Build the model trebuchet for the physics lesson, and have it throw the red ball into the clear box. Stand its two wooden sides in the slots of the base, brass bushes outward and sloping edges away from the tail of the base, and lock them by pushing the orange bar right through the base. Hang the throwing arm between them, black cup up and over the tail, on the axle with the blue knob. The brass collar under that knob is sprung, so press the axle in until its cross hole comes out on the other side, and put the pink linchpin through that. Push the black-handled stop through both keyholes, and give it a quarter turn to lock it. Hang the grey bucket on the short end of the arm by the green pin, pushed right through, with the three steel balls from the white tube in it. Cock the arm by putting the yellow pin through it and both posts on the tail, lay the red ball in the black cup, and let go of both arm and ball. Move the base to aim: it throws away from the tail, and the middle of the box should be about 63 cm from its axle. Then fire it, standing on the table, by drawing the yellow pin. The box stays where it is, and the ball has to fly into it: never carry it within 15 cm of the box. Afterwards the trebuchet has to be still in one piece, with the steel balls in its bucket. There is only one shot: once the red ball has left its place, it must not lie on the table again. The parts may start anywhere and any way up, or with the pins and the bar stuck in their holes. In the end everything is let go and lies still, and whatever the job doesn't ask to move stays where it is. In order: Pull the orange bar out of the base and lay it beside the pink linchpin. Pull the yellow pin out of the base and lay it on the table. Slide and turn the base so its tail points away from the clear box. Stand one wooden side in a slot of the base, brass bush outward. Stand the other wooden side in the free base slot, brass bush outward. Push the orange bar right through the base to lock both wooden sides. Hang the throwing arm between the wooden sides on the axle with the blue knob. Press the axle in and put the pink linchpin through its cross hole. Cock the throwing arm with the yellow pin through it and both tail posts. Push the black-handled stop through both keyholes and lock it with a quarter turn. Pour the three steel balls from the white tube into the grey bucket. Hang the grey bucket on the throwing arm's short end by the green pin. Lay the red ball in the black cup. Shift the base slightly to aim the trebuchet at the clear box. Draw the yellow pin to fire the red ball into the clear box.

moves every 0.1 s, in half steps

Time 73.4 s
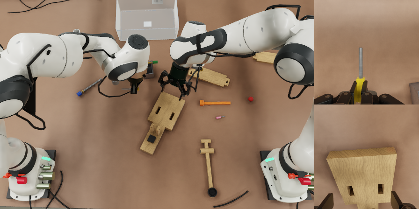C565 R515772384476586455588500452088e598637351 L474766392491600503504497600012e403631330

R495502504 L480582547501494502490
R495502504 L487582539
R495502504 L493574532502496504490
R495502504 L499564525e547538515
R495502504 L504550522
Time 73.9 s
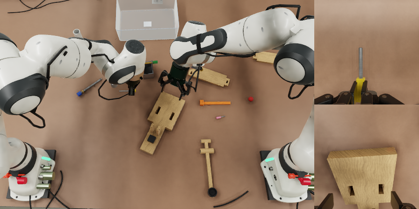C565 R515772384476586455588500452088e598637351 L469780397490600502500498600012e409637335

R495504504 L508540521
R497504504 L511534519
R496504502 L513530518
R498504501 L515528517
R498504501 L515524517
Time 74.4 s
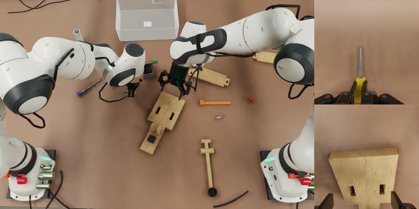C565 R514772385476586456588500452088e598638352 L468785398490600502499498600012e412639336

L515524517
L517524517
L516522515
L516520515
L516516515
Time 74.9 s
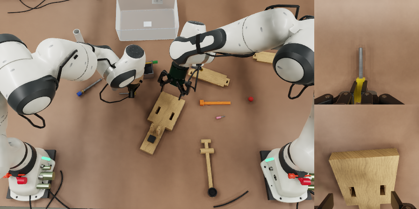C565 R514772385476586456588500452088e598638352 L468788398490599502499497600012e413640337

L516512515
L515510513
L515508513
L514508511
L508506507
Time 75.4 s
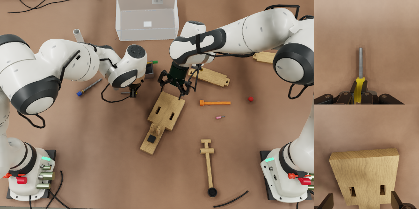C565 R514772385476586456588500452088e598638352 L470789400490599503500497600012e415642337

L504504505
hold
L496498500
L495498498
L494498496
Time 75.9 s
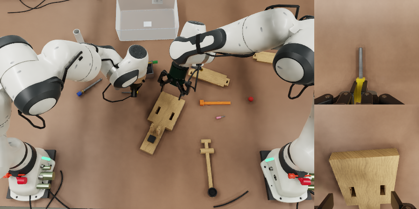C565 R514772385476586456588500452088e598638352 L470789401490599504500496600012e416643337

L494498496
L496498495
L496498495
L498498496
L498498496
L498498496
L498498496499500498518
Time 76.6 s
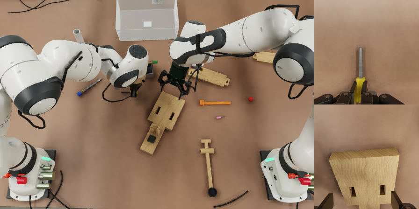C565 R514772385476586456588500452088e598638352 L470789400490599503500497600012e416643337

L499498498499500498518
L499498498500500500518
L499498498500500500509
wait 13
L497494499
L500488500
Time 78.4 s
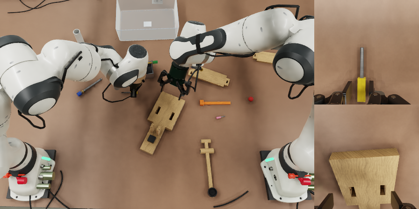C565 R514772385476586456588500452088e598638352 L470789400490599503500497600030e415642337

L500470500
L502454499
R498500492502500499500 L497432504497506499500
R493500486 L491412509497510499500
R496500486 L487428510498510501500
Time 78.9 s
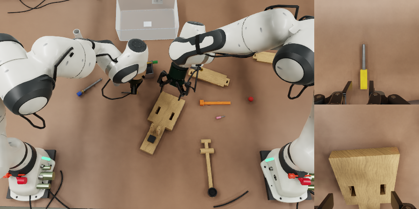C565 R514772384476586455588500453088e598638351 L472779400491600502502499600030e411638336

R489500472505500497500 L476426520497516499500
R483498459509500496500 L468426526494524496500
R486498460509500496500 L468440526495522498500
R480496443510500493500 L460442532494528496500
R477496431512500492500 L458446533493534494500
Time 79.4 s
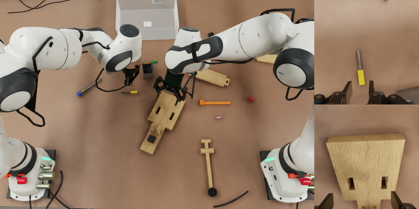C565 R509772376478588458589501455088e596637348 L468767404494600499515502599030e403632335

R479496437512502492500 L461456529493532494500
R478496429514502491500 L457460531492534493500
R477496427515502491500 L456462529491538491500
R481498436514502491500 L463470524493534490500
R482498438513502494500 L459466526492538488500
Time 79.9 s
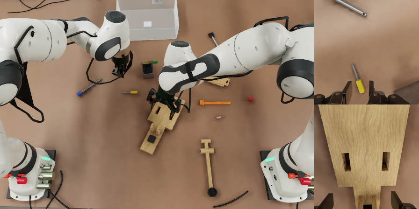C565 R503772362483592464590500457088e593634341 L459760410498600496536505593030e395629335

R484498441513502494500 L457460527491542486500
R489498454511502495500 L449448528492546484500
R493498466509502496500 L444438531494550483500
R499496483505502497500 L458452520496536486500
R503498496 L458448518499536487500
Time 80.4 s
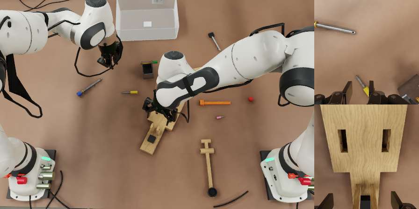C565 R500772354485594468591500458088e592633337 L450751416503600493560504580030e387625334

R506498504 L455446517499540487500
R507498506 L465458514499532489500
R507498506 L455452517501534488500
R507498506 L447448518501538488500
R506498504 L458458513502532490500
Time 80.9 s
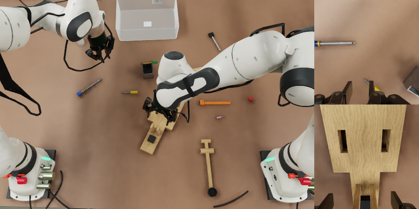C565 R500772354485594469591500458088e592633336 L442742419507599492577499564030e379623331

R506498504 L450452515503534492500
R504500503 L443446516505540491500
L453458513504534494500
L441452515506536495500
L433450514509542496500
